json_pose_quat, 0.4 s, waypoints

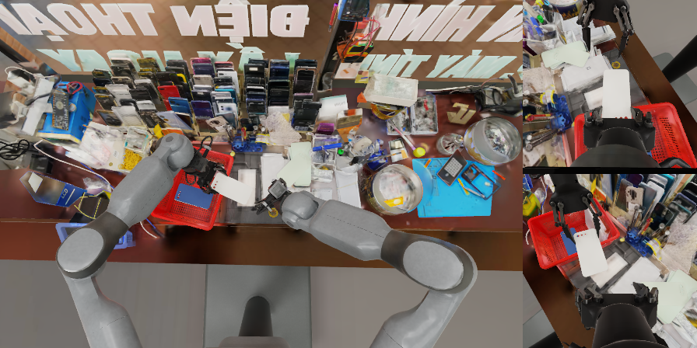R 516 -27 157, 28 32 -91, 75 -66 0, 89. L 546 128 143, -17 -39 -91, -92 40 0, 70. Camera 347 -19 1275, 20 0 -98, 1 -100 0
{"right": {"position": [0.516, -0.027, 0.157], "rotation": [0.090, -0.890, -0.401, -0.198], "gripper": 0.089}, "left": {"position": [0.546, 0.128, 0.143], "rotation": [0.183, 0.534, -0.817, 0.117], "gripper": 0.070}}

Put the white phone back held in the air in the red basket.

{"right": {"position": [0.529, -0.048, 0.147], "rotation": [0.038, -0.959, -0.181, -0.213]}, "left": {"position": [0.539, 0.207, 0.147], "rotation": [0.176, 0.561, -0.800, 0.122], "gripper": 0.030}}
